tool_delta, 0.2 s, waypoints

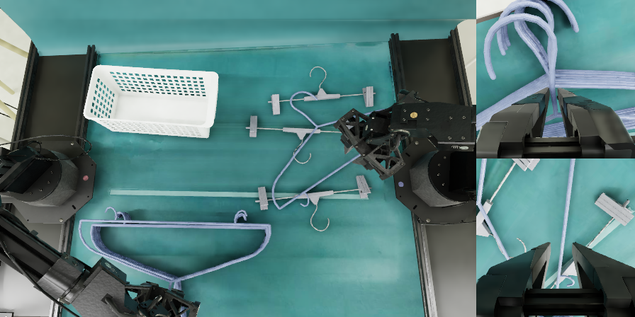R 256 696 193, -3 100 1, 61 2 -79, 16. L -156 696 -110, -2 100 2, -97 -2 26, 4. Camera 799, -1 97 26, 100 1 0

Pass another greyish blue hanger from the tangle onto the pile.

R505509516497503506501 L504498507501501499496
